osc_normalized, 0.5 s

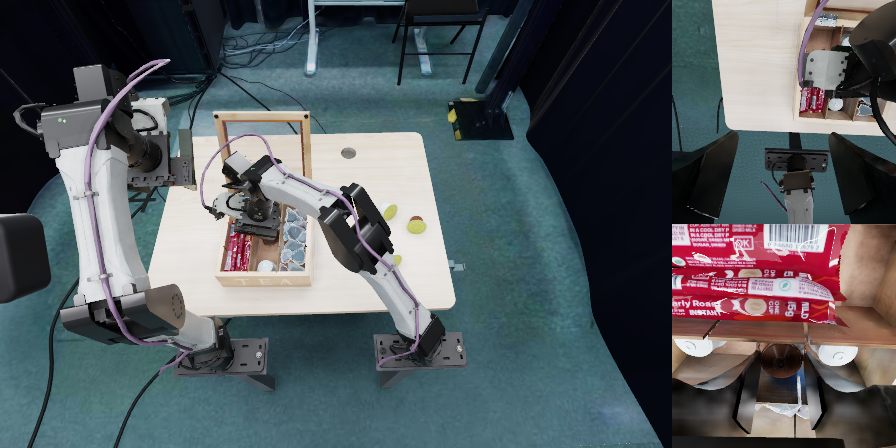R 301 135 55, -3 30 -95, 100 -2 -4, 41. L 269 279 316, 47 2 -88, 3 -100 0, 87. Camera -143 -31 866, 50 -1 -87, -3 -100 0

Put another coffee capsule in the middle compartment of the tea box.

[0.023, -0.006, -0.068, 0.001, 0.008, -0.006, 0.21, 0.000, 0.000, 0.000, 0.000, 0.000, 0.000, -1.00]
